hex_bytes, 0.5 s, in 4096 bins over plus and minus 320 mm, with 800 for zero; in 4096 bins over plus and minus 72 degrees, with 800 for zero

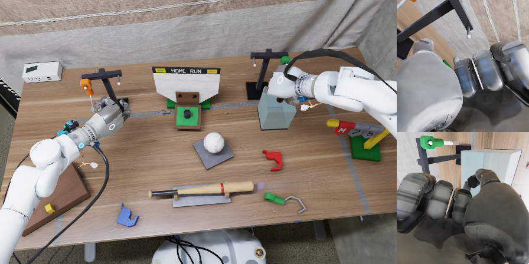R 253 761 530, 36 84 41, 74 2 -67, 17, tips -46 -147 237, -45 -173 238, -21 -138 141, 0 -139 138, 20 -145 131. L -280 829 546, -24 26 93, 94 -17 29, 49, tips -56 132 237, -54 190 237, -21 140 139, 0 142 135, 20 148 127. Camera 1030, 0 88 47, 100 0 0

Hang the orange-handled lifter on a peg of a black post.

800800800800800800FFF8008008008008008008008008008008008008008008009006C787C7DF86E90F741800800800800800800800800800800800800800800800
